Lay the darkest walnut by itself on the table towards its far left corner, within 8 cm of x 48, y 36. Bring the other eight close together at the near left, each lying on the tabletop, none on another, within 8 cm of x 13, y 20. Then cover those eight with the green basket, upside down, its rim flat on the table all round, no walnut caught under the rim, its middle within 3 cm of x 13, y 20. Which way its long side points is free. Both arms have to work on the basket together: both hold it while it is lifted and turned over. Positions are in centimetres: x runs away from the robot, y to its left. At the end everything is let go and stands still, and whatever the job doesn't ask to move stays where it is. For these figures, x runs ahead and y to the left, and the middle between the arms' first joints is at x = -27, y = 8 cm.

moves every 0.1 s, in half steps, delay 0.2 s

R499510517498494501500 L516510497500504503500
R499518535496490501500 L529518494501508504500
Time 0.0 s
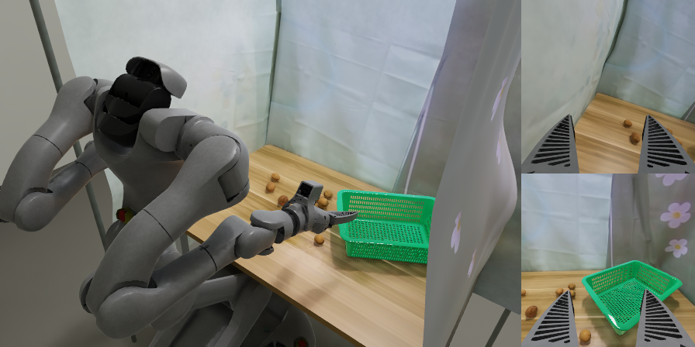C534 R557683478562538569574501432119e434641370 L451680562557535574582471450119e361638429

R499524551494486502500 L542528491501510507500e457528552
R498528562493482501500 L551534489502512509500e453534566
R502528564493480501500 L560534484502516509500
R502528564493480501500 L555534487502514509500
R500526565494482500460 L553532489502514509460
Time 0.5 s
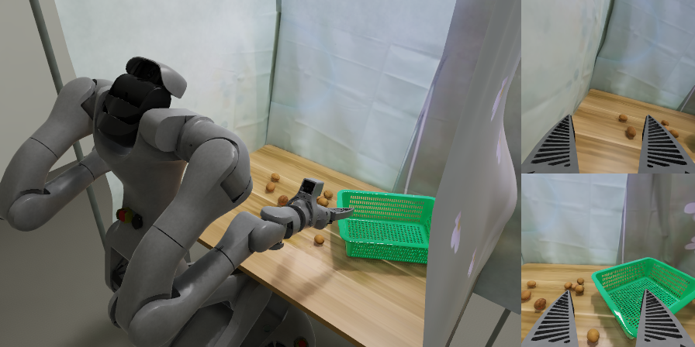C534 R556689489553542573581500441119e444653372 L460685560561537570579476444119e356644437

R499526564496482501460 L552532490502514509460e495542556
R498528565494480502461 L552532490502514509461
R498526565493480501484 L553534489502514509484
R499526567493480501494 L552534493502512509494
R499526567494480502500 L552532493502512509500
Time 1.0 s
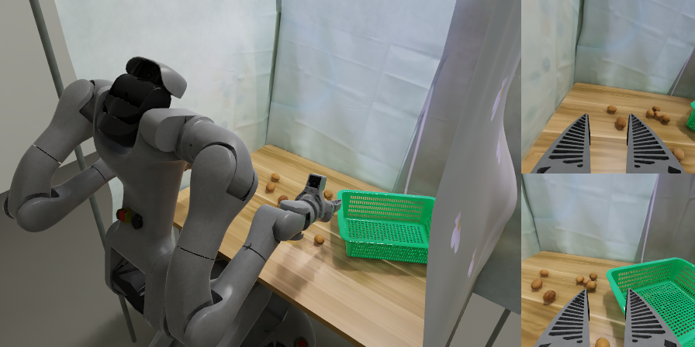C534 R556697504540548578590498456062e463668378 L474693557566541563573482434062e355655450

R500526565494482502500 L552532493502514509500
R499526564493482501500 L550532491502514509500
R499526564493480501500 L550532491505514509500
R499526564493480501500 L552532493505512509500
R501528562493482501500 L550534494502512509500
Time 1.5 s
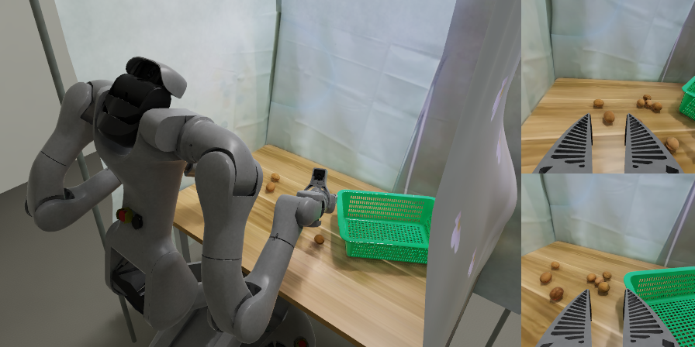C534 R555706520525554580596497472059e483677388 L487701554571545555566488426058e359664463

R502526561494482502500 L550532494502512509500
R503526563494482502500 L550530494502514509500
R503526563493482501500 L550532494502514509500
R505522564494482500500 L552532493505512509500
R505520564496482501500 L552530493505512509500
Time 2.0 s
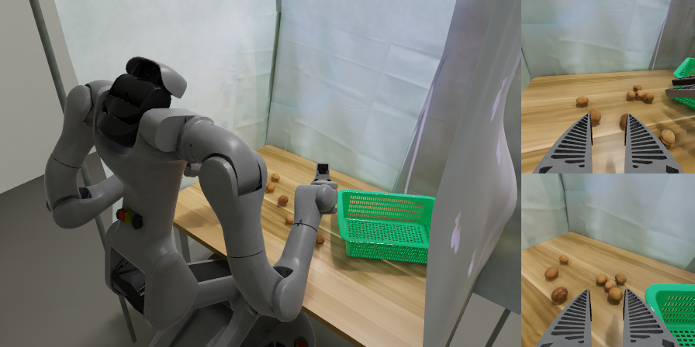C534 R553715535510560579599499488059e501679399 L500710552573549547558493419058e366672475

R505508540497490500500 L528518502502508506500
R509504535499492498500 L524516503501506504500
R500516537496488501500 L529520497502508506500
R503512537497488500500 L529520494502508506500
R506502526499494498500 L517512499501504504500
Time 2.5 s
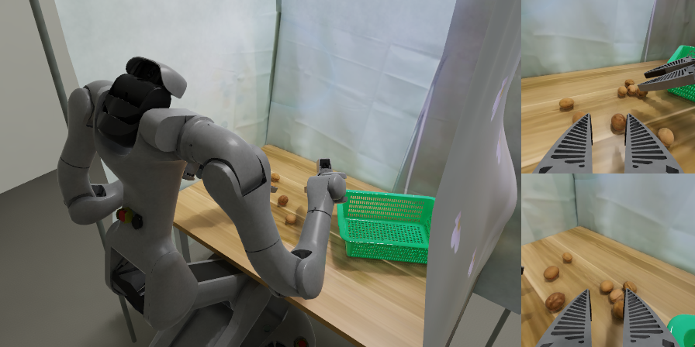C534 R553720547500563577600500500059e512678410 L510716550574552542551497414058e373676484

R502504521500494500500 L514512498500504503500
R501508520498494501500 L514512498500504503500
R503506519 L514510498501504504500
R501502517499496498500 L512508498
R499502514 L508508501
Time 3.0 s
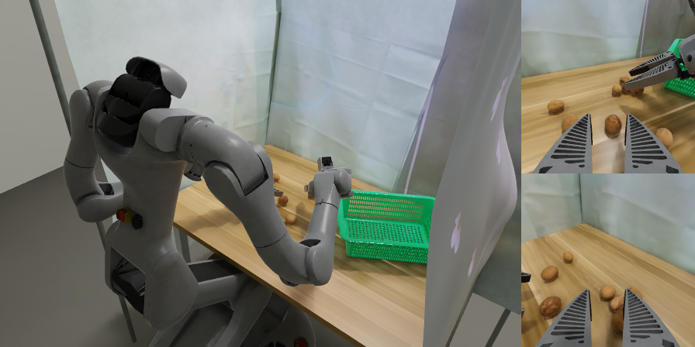C534 R553723553495565576600500506059e518676416 L515719549575554539547499412058e377677489

R503500513500496500500 L506508500501502502500
R502504512 L507506502
R502502512499496498500 L508504501501504502500
R498502510 L510502499
R501500507 L506502500
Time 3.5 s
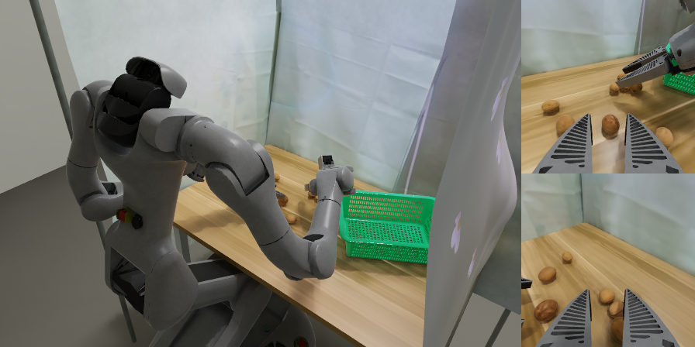C534 R553724556493566575600501509059e520675419 L517720548574555538545500411058e379678491

L500504500
hold
hold
hold
hold
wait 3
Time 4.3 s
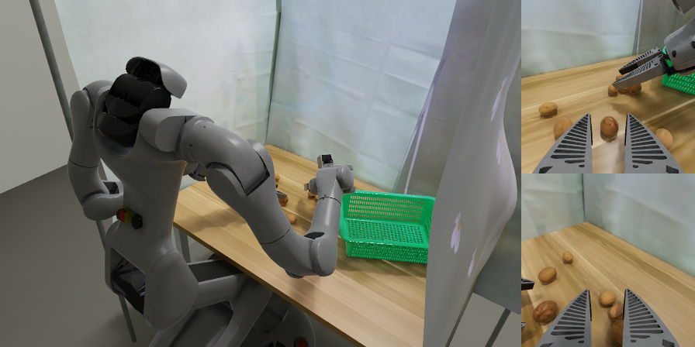C534 R553724557492566575599500510059e521675421 L518721548575555537544501410058e379678492

hold
R500508506489492499491 L503508500500500500494
R498516513478484495491 L506516500500500500494
R513510518475482492495 L511514501
R517506520475484492500 L513512502
R520504520475484492500 L513512502
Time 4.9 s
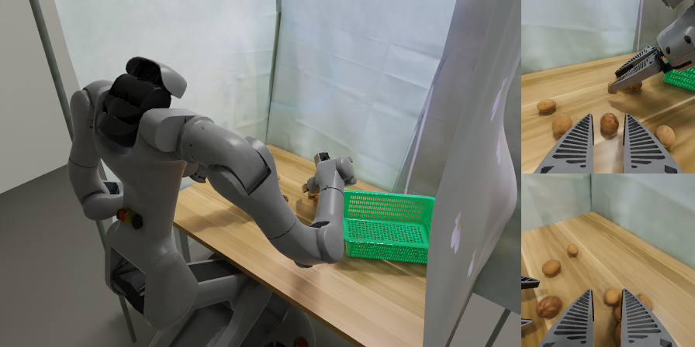C534 R550728558487574566598500519050e526671427 L518724548574556537544501410053e380678492

R514502522475484492500 L511512504
R516500518488492495500 L512514505
R513498515 L511512507
R503510503 L511508507
R501510502 L510506505
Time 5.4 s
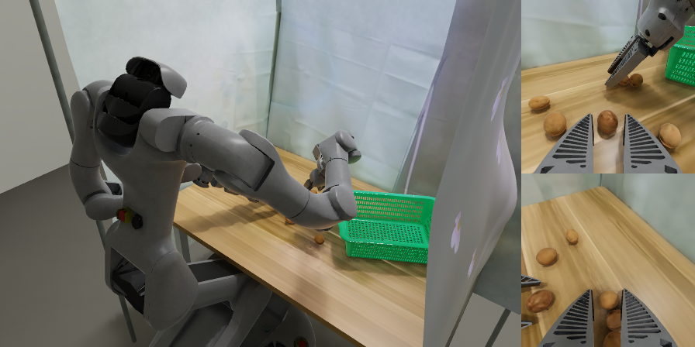C534 R552732562484585550595500531050e535661443 L521728548574556537544501410053e381678492

R500512500 L508504506
R499510498 L507500505
R496510498 L507498505
R499512498 L507502505
R499514498 L507504505
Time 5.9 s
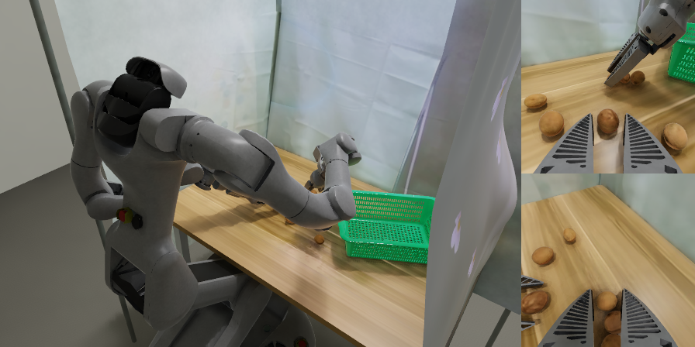C534 R552733562484585551595500531050e535661443 L522731549574556537544501410053e382679493

R499510498500500500471 L507498502502498499467
R497506497500500500471 L506494500502498499467
R497504497498500501488 L504494502500500497485
R497502497498500501488 L503494503500500497486
R497502497500500500488 L503496503500500500486
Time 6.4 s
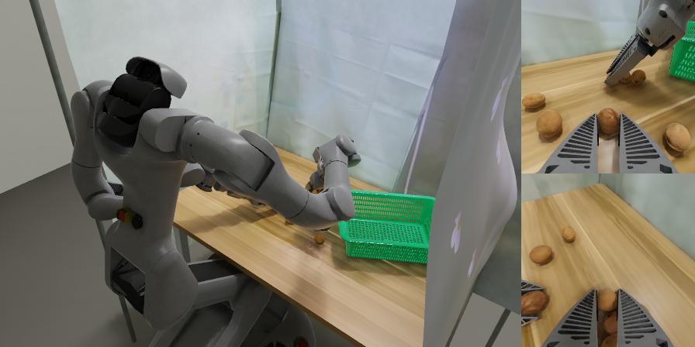C534 R552735563484585551595499531034e534662443 L522732549574556537544501410036e383679493

R497504497
R502504496
R503502497
R503502497
R503502497
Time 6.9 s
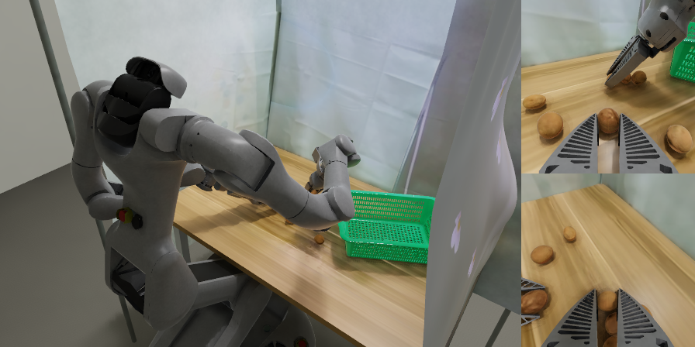C534 R552735563484585551595499532034e534662442 L523732550574556537544501410036e383679493

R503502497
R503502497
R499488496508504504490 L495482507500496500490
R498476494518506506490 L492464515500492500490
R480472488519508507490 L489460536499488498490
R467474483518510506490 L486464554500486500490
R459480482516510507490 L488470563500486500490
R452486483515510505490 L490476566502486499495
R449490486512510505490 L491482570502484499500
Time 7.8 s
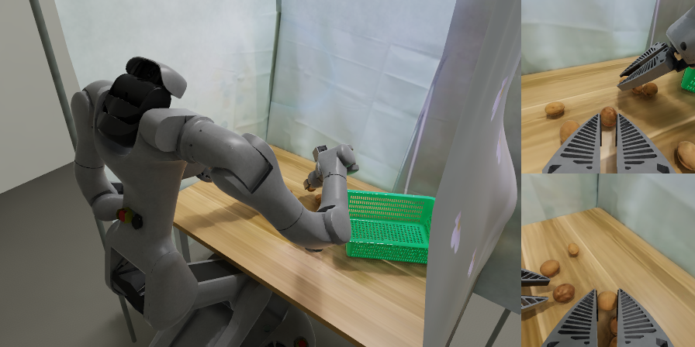C534 R549727562485575565597498524034e529669432 L520724557571556543552501414021e386680492

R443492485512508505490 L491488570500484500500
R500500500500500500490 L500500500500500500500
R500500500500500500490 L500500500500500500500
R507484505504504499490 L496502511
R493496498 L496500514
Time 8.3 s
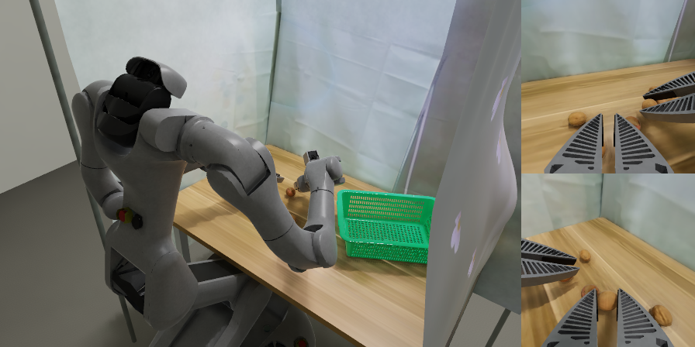C534 R542725560488570571598498519034e521674424 L519720568567555550559501419019e390680494

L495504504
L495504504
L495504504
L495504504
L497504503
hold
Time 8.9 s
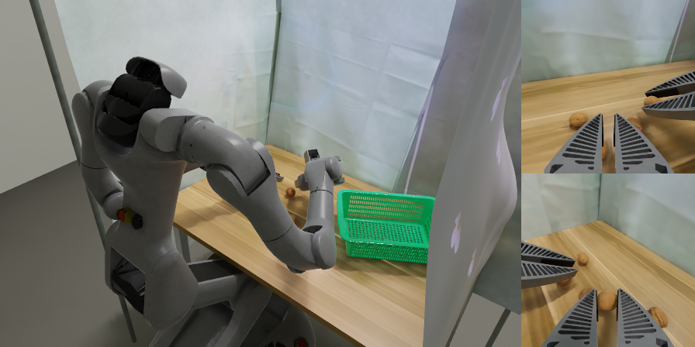C534 R542724560489569572598497518034e521675423 L519720569567555550559501420019e390681494

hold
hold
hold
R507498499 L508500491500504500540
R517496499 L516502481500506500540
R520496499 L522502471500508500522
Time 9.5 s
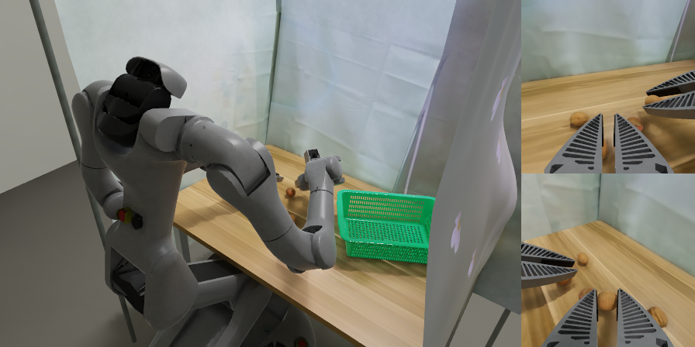C534 R542724560489569572598498518034e521675423 L519720570567555550559501420028e390680494

R517492501 L524500472500510500505
R513492502 L520498478500508500500
R510494502 L514500486
R505496503 L511502485500504500500
R503496503 L511500485500504500500
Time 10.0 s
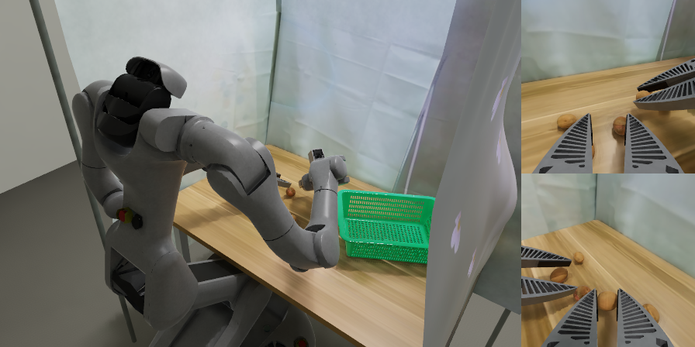C534 R546723560489569572598498517034e522674423 L523721565569555546555501417058e391680495

R500494503 L511498488500506500500
R500496503 L511500488
R500496503 L508500488
L510500487500504500500
L509500489
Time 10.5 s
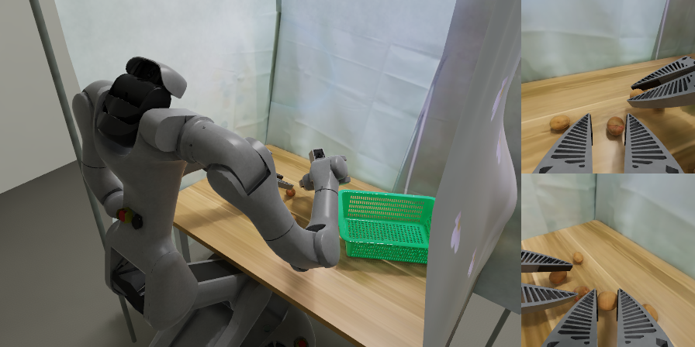C534 R546723560489569572598498518034e523674423 L525721562571555544553501415058e391680496

L506500492
L503500495
L503498497
L503498497
L503498497
L503498497
L503498497
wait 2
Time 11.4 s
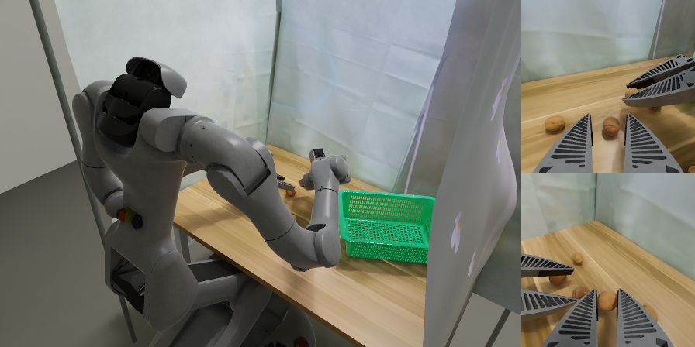C534 R546723560489569572598498518034e523674424 L526721561571555543552501414058e392680496

hold
L508518501500500500493
L514532501500500500493
L515530503500500500495
L511518504
L511512507
L511512507
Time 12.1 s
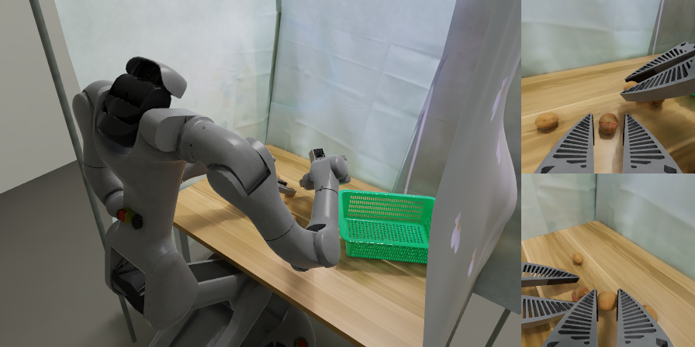C534 R546723560489569572598498518034e523674424 L528727560571556543551501414051e393681497

L508512506
L507508505
L507506505
L507506505
L505508506
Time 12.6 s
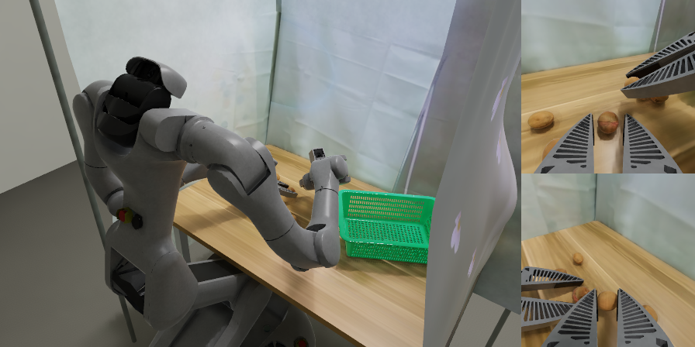C534 R546723560489569572598498518034e523674424 L530730561571556543551501414051e394681497

L507506505
L505502503502500499469
L503496503502500499469
L500496503500500500486
L501498502500500500486
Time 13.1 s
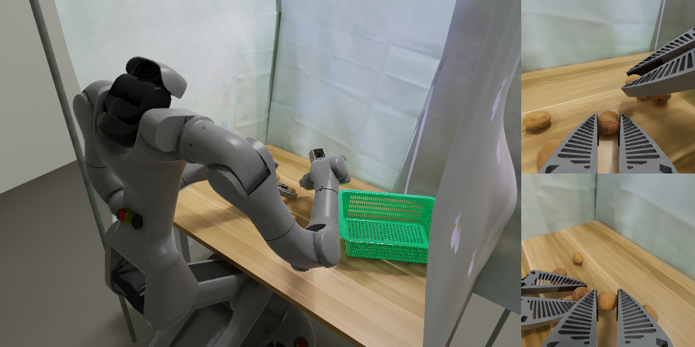C534 R546723560489569572598498518034e523674424 L531732562571556543551501414035e395681498

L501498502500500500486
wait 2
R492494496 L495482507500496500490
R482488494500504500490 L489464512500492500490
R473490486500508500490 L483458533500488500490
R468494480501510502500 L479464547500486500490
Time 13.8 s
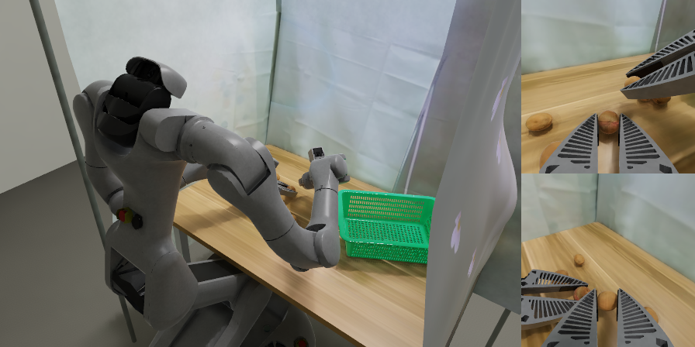C534 R545721560489568572598497518027e522674423 L531729562571556544552501415035e395681498

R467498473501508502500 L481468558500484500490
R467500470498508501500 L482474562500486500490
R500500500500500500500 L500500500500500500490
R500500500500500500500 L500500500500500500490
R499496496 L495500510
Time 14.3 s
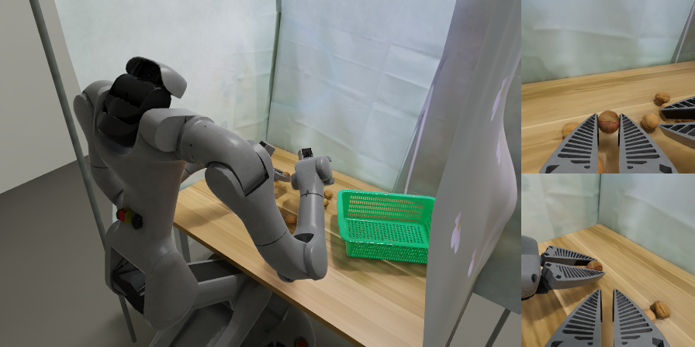C534 R538719556492568573599498513020e515677419 L526722573566556551560501420035e399681498

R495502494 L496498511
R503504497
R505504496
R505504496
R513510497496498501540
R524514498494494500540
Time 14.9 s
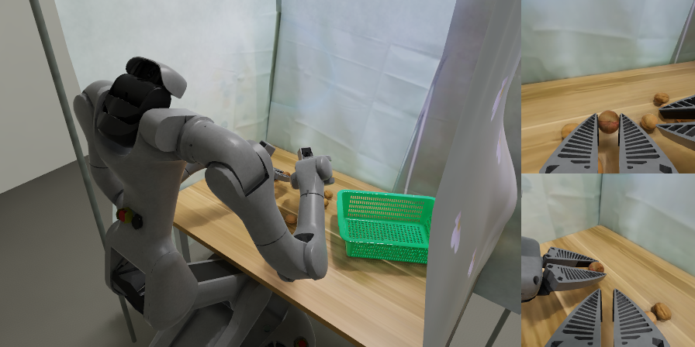C534 R537719556492567574599498513020e516677419 L526722573566556551560501420035e399681498

R528512502494492500521
R525510505494490500500
R522506505494492500500
R517500504
R511500504498496501500
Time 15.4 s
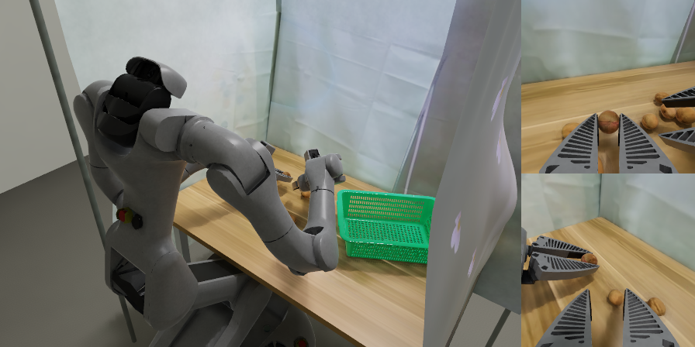C534 R542723556488571569598499518058e522674421 L526722573565556551561501421035e399681498

R504504502497494503500
R508502504
R508500504499496498500
R505502503497494500500
R508502504
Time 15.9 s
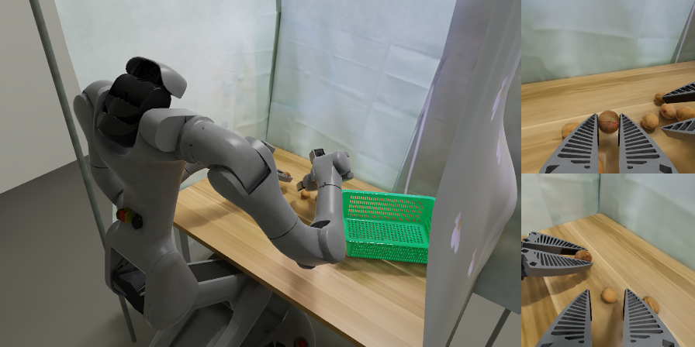C534 R546724556486573567598500521058e526672424 L526722573565556551561501421035e399681498

R508498504
hold
hold
hold
hold
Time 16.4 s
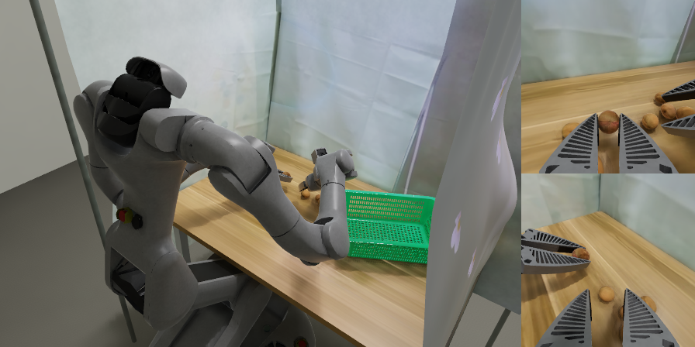C534 R547725556485574566597500523058e528671425 L526722573565556551561501421035e399681498

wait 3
R498518510500498500491
R494530518500498500491
R494528521500500500495
R501520517
R503518513
R503516510
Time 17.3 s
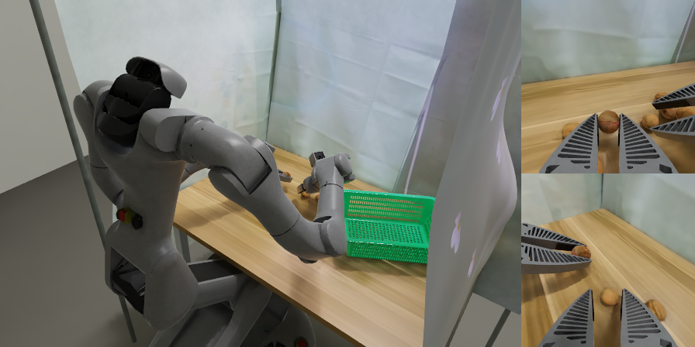C534 R545730559483574565597501524049e527671427 L526722573565556551561501421035e399681498

R502514509
R502510509
R504510507
R504506505
R504506505
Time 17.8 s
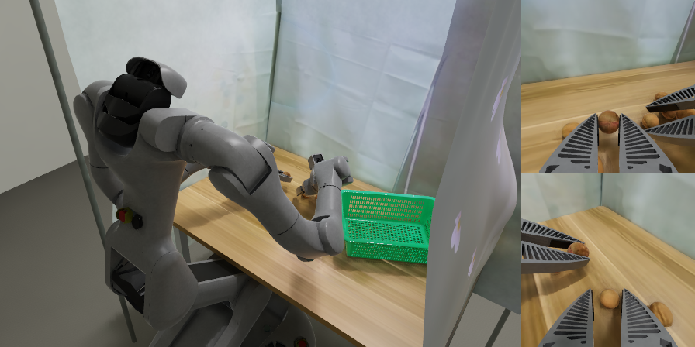C534 R545733561483574565597501524049e526671429 L526722573565556551561501421035e399681498

R504508505
R504510505
R504506505499502498471
R504500502499502498471
R506500500500500497488
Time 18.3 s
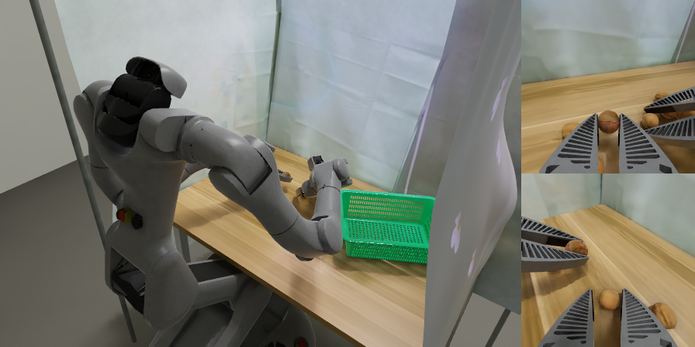C534 R545735562483574565597501524041e525672430 L526722574565556551561501421035e399681498

R506500500502500499488
R504502499500500500488
R503502497
hold
hold
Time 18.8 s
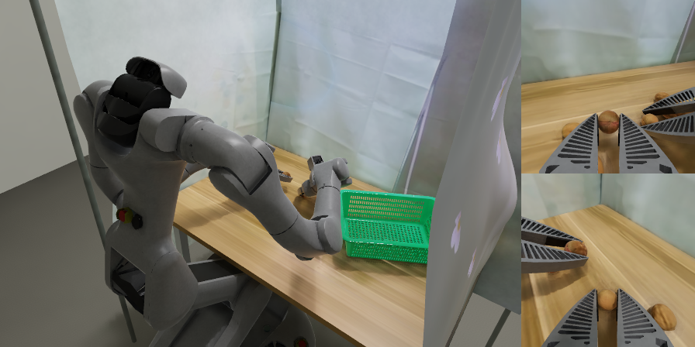C534 R545735562483574565597501524033e525672430 L526722574565556551561501421035e399681498

R499484496502504499490 L493488514500496500490
R496468493502508499490 L489478527500492500490
R480466488501510502490 L488474544502490499490
R466464487501510502490 L487478556502490499490
R450472487504510502490 L486486561500488500490
R446478488504512502490 L488492563500488500490
